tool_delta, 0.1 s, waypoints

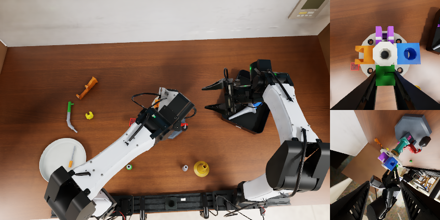R 144 667 307, -92 38 7, 20 63 -75, 64. L 7 722 263, 5 87 49, 99 1 -12, 30. Camera 903, 0 93 37, 100 0 0

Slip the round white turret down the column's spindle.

R500499500500499499501 L500500501499502500470
